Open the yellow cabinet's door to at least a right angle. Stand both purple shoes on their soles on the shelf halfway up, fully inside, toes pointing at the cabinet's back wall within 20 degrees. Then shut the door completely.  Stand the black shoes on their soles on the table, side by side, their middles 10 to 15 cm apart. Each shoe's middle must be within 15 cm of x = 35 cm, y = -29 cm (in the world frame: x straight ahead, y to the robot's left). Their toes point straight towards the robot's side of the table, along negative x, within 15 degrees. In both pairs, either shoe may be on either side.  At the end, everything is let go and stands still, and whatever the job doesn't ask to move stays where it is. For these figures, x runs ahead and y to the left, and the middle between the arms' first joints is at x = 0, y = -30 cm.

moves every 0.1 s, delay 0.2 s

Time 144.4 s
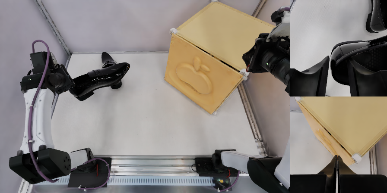C559 R572598347495536593600497506000 L412658360487576563591484538031

L551479524514525495490
L551485524512524494490
L553491525510524494490
L550492525510522494490
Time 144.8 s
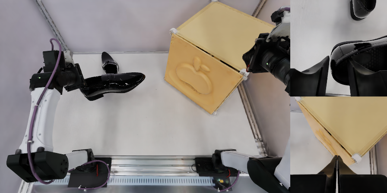C559 R572598347495536593600497506000 L422658361499576565597485519031

L556495525509524493490
L559494523509525493490
L553490522510522493490
L558491521509523493490
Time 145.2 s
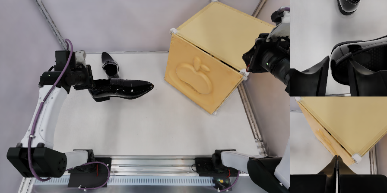C559 R572598347495536593600497506000 L432662363509578562599488501031

L560493519509524493490
L556492518508522492490
L560491518508523492490
L562489518508524492490
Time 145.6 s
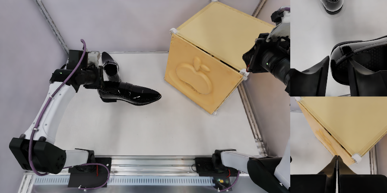C559 R572598347495536593600497506000 L443666365518579559598491482031

L558486518509522492490
L562485518509524491490
L564481518509524491490
L561477519510522490490
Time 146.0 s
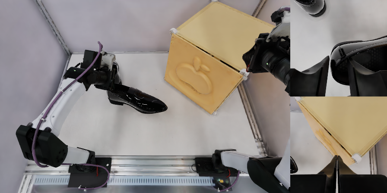C559 R572598347495536593600497506000 L453671366525581553594493466031

L566477517509523490490
L567479515508524490490
L562479514507522490490
L565483510505524490490
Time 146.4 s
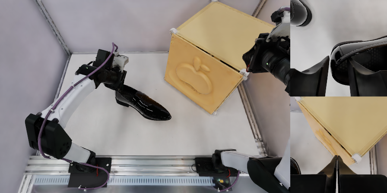C559 R572598347495536593600497506000 L466674368532583547585497448031

L565486506503525491490
L557483505503521490490
L556483502501521490490
L552483499500519490490
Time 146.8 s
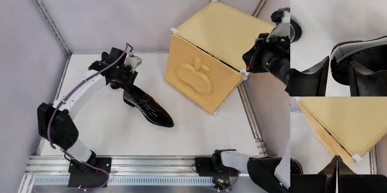C559 R572598347495536593600497506000 L476677371537584541576499435031

L545480500500516490490
L542481498500514489490
L537481495500512489490
L529485496500510491490
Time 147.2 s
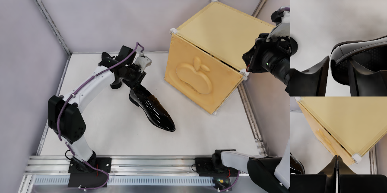C559 R572598347495536593600497506000 L483678372540584536567499426031

L525488498500508492490
L521490499499506493490
L519491499499505493490
L518490500500504493490
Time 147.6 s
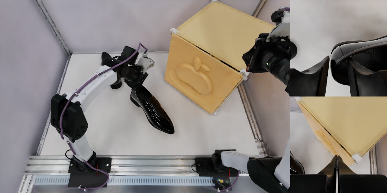C559 R572598347495536593600497506000 L483680372540585534565500424031

L517490501500503493490
L516491501500503494490
L515493502500502494490
L515492501500502494490
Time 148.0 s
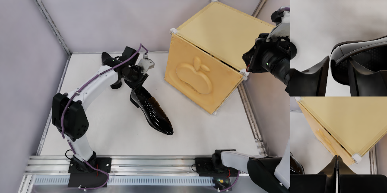C559 R572598347495536593600497506000 L483681372539586533564501423031

L516491501500502493490
L516490500500503493490
L517490500500503493490
L517490500500503492490
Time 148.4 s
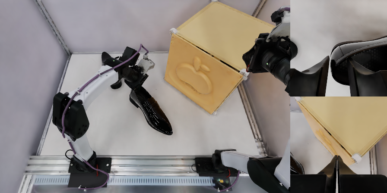C559 R572598347495536593600497506000 L483681372537587533564502423031

L517490500500502492490
L517490499500502492490
L517490499500502492490
L517490499500502492490
L517490499500502492490
L517490499500502492490
L517490499500502492490
L517490499499502492490
L515491499499502493490
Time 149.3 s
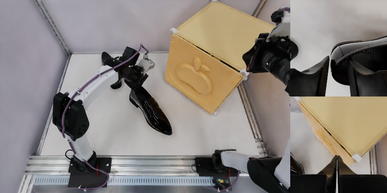C559 R572598347495536593600497506000 L483681372538586534564502423031

L512492500500502495490
L509492502501501496490
L507492502501501497490
L507492503501501497490
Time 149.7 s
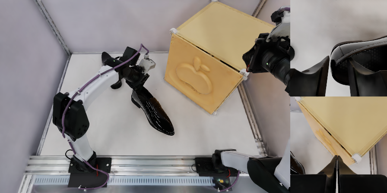C559 R572598347495536593600497506000 L485681371541585532563499423031

L507492502501501497490
L507492502501501497490
L507493502501501497490
L507493502501501497490
L507493502501501497490
L507493502501501497490
L507493502501501497490
L506493502501501497490
L505494502
L503497501
hold
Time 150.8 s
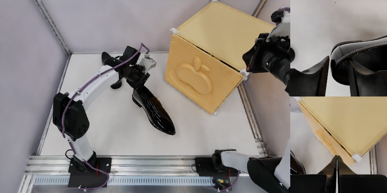C559 R572598347495536593600497506000 L486679372543584533563498422031

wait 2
L503503502500502500490
L505506503499504501490
L512511504499509500490
L517514505500513500490
L524514503500519499490
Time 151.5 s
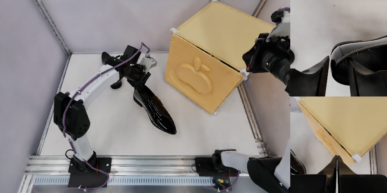C559 R572598347495536593600497506000 L489681373545584530560497420031

L529512502501523498490
L534509503502526497490
L535509501502528497490
L534510500502528497490
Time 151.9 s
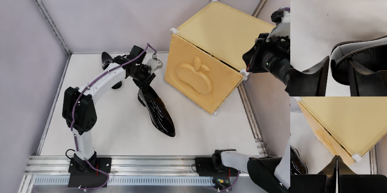C559 R572598347495536593600497506000 L498684376552582522544496410031

L532512497500529497490
L526516494499526498490
L521520492498524499490
L512528489498519500490
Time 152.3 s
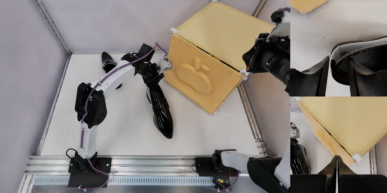C559 R572598347495536593600497506000 L509687380560579514524499403031

L507534488497516501490
L500535488497511501490
L496536489497508501490
L491538489497505502490
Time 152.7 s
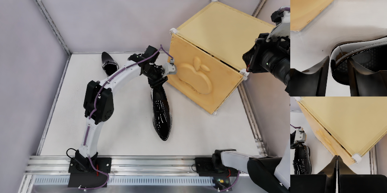C559 R572598347495536593600497506000 L514693380563578506509500400031

L488538490497504504490
L488530491498503503490
L489526492498502503490
L489526492497502504540
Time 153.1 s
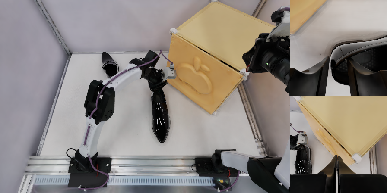C559 R572598347495536593600497506000 L514698379563577504506500400031

L489527492497502504540
L489527492497502504540
L486528492496501506508
L485526493497501507500
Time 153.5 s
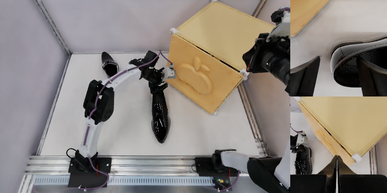C559 R572598347495536593600497506000 L515699379566575503505500400072

L484524494497500508500
L484525494497500508500
L484525494497500508500
L484525494497500508500
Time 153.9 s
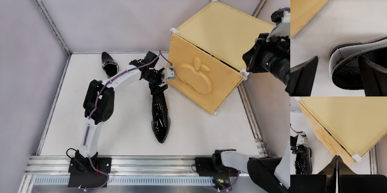C559 R572598347495536593600497506000 L515699379566575503505500400074

L481524495498500510500
L478523497499500513500
L479511498499500512500
L480500499499500512500
L483485501499500510500
L485474502500500510500
L484476500499500510500
L482483497497500511500
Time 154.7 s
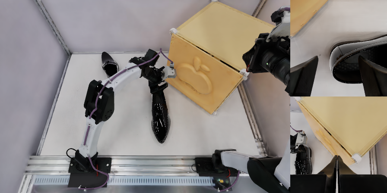C559 R572598347495536593600497506000 L515692380565576503505500400074

L481496495496500512500
L480504494496500512500
L474511496497499513500
L469513500498498513500
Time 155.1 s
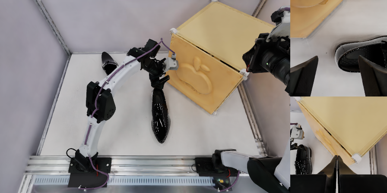C559 R572598347495536593600497506000 L515682380565576503505500400074

L457510507501497515500
L447505513503495516500
L451503513504496515500
L445499514504495515500
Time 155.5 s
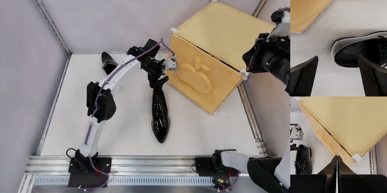C559 R572598347495536593600497506000 L511684380560580502505498400074

L443494513505496515500
L440490512505496515500
L436488512506496516500
L433486512506496517500
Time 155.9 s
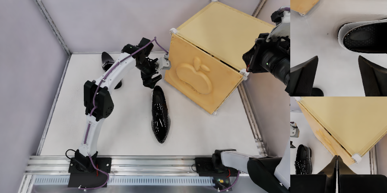C559 R572598347495536593600497506000 L500685384553585505510499401074

L432485511506496517500
L432486510505497518500
L431488509504497518500
L431489508503497518500
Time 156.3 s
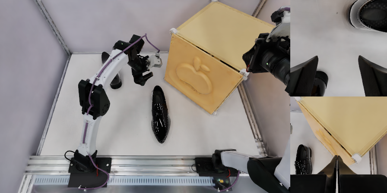C559 R572598347495536593600497506000 L486684389545589510515503401074

L431495507502497519500
L431498506500497519500
L432501506499497520500
L432502506499497520500
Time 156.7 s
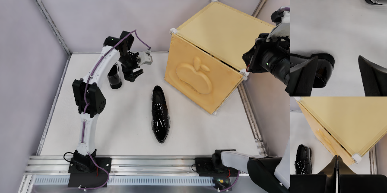C559 R572598347495536593600497506000 L471682393536592514519508402074

L431509505497497520500
L437516502495498519500
L441521501493499519500
L444523500492499518500
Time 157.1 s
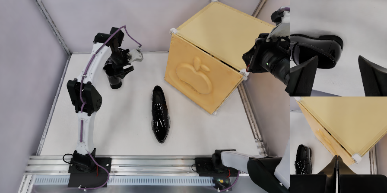C559 R572598347495536593600497506000 L455681398525595519523513404074

L454526496490500517500
L461529493489501515500
L469526490489501513500
L475522489490502511500
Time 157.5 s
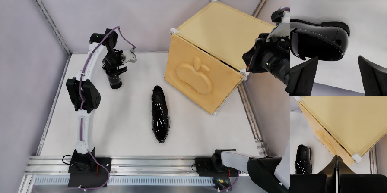C559 R572598347495536593600497506000 L448686400518597516525511404074

L487501491496500505500
L497484493501499499500
L497483493
L495484493
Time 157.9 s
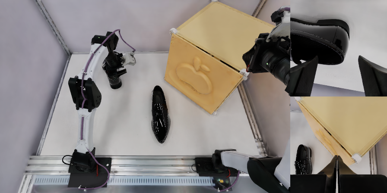C559 R572598347495536593600497506000 L448689399518598512524508403074

L491484494
L489484494
L488485494501499503500
L488486494501499504500
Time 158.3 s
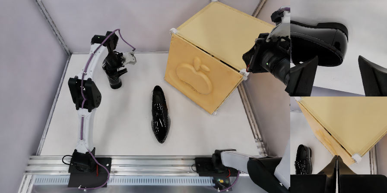C559 R572598347495536593600497506000 L449689399520597513525507404074

L488486494501500504500
L487486494501500504500
L487486494501500504500
L488486494501500504500
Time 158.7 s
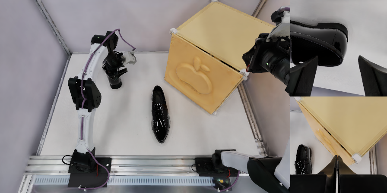C559 R572598347495536593600497506000 L449688400521597514526508404074

L487486494501500504500
L487486494501500504500
L488487493500500504500
L488487493500500504500
L487487493500500504500
L487490492499500504500
L487491491499500504500
L487491491499500504500
L486492490498500505500
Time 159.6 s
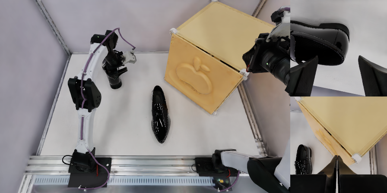C559 R572598347495536593600497506000 L449688400521597514526509404074

L484494490498500505500
L483499491497499505500
L482503491496499505500
L482511493496499505500
L482519494495499505500
L482527494494499505500
L482528494494499505500
L483528494494500505500
L484527493493500506500
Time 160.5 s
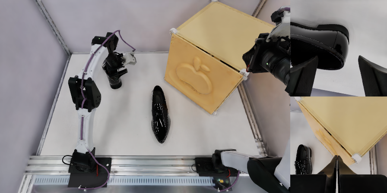C559 R572598347495536593600497506000 L449693400521597512526506404074

L485523493494500506500
L485522492493500506500
L484520491493500506460
L484518490493500506460
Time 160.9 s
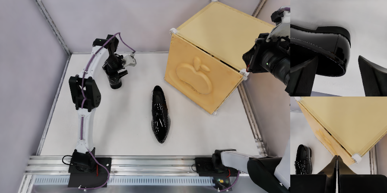C559 R572598347495536593600497506000 L449696401521597512526507404074

L484516489493500506460
L485515491494502506461
L485515492495503506465
L485515493495504506476
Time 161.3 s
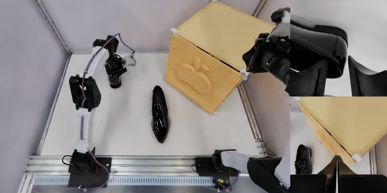C559 R572598347495536593600497506000 L448697400521597511531504405024

L486515495496503507483
L486515495496502507483
L485515495496502507483
L484500500501501507490
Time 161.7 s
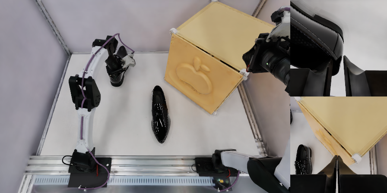C559 R572598347495536593600497506000 L448697400521597510529503404018

L482486505506501508490
L483472497506499508490
L483459489506497508490
L484447482506493508490
L486436476507491507490
L489436474507487507490
L492443475507485506490
L494457481506480506490
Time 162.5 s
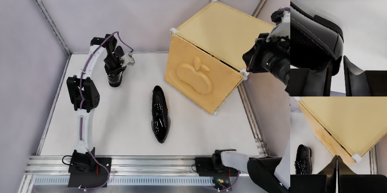C559 R572598347495536593600497506000 L448686394519597512538504408018

L495472486505476506490
L494481488504473506490
L493485489504471506490
L493482492505470505490
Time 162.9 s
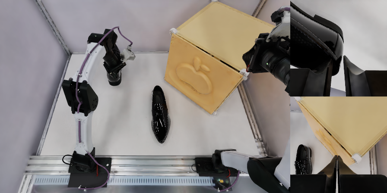C559 R572598347495536593600497506000 L451682389518597513554502416018

L494478495508469505490
L494476496509469506490
L494477494508469507490
L494478493507469507490
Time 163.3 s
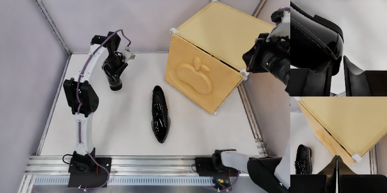C559 R572598347495536593600497506000 L454683385515598513575497434018

L493480493506469507490
L491481491506469508490
L490481490505469508490
L489481488504469509490
